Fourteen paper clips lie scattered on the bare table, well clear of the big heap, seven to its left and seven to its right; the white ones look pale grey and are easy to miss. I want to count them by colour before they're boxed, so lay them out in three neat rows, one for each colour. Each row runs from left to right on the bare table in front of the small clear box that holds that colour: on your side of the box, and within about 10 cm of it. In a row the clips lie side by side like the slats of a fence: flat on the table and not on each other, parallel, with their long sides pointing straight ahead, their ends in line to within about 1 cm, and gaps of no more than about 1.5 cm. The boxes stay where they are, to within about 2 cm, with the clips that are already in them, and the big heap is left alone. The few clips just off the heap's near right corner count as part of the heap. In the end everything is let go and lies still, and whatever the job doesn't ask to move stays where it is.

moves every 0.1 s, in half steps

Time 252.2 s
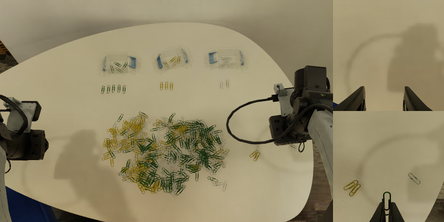C564 R565690324501598518599496512007 L413682316500594533600500498039

R446520534495504511500
R445516538499506512500
R443512544501506510500
R427512556503504512500
R443514544503502510500
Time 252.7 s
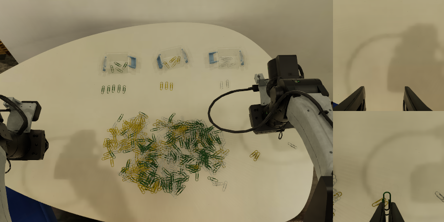C564 R553691331497598518599501511007 L413682316500594533600500498039

R443514546505504511500
R438514549505504511500
R421512562507502511500
R438514549505502509500
R439514545505504509500
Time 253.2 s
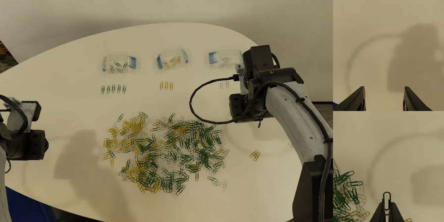C564 R542691338493598521599505511007 L413682316500594533600500498039

R435514545505504511500
R419514555507502511500
R437516545507502509500
R435516543507502509500
R433516545505504509500
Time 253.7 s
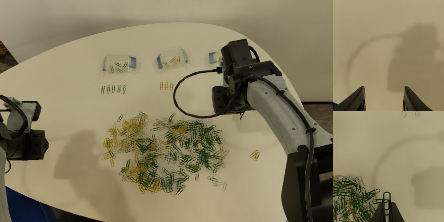C564 R530691345489596524599509510007 L413682316500594533600500498039

R416516553507502511500
R433518543505502509500
R435518537505502509500
R431518539505504509500
R414516549507502511500
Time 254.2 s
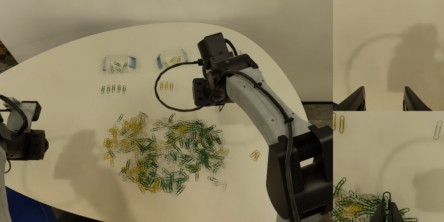C564 R517691351485595528599513510007 L413682316500594533600500498039

R431518539507502509500
R432520537505502509500
R430520536505502509500
R413520545507502509500
R430522532505500507500
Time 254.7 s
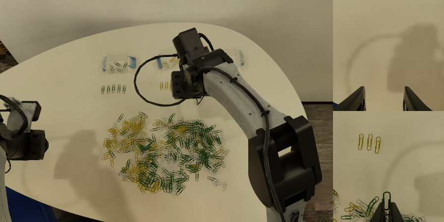C564 R504690357481593531598517511007 L413682316500594533600500498039

R430522530505502507500
R428522536505504507500
R413520543507504509500
R432524531506502505500
R435528525506502505500
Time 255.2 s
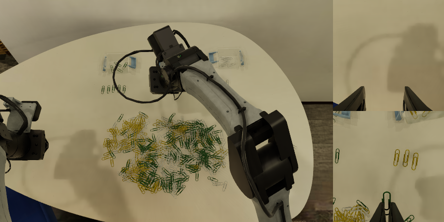C564 R489690361475591534597522512007 L413682316500594533600500498039

R432526531506504505500
R415524539507504507500
R432528531506502505500
R433538521504502502500
R435544523504502502500
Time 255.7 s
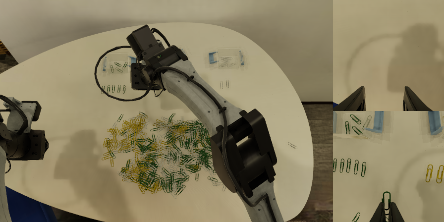C564 R475690366471588538596526513007 L413682316500594533600500498039

R422546530506502505500
R441546520
R452556513
R464560514502504500500
R466558518
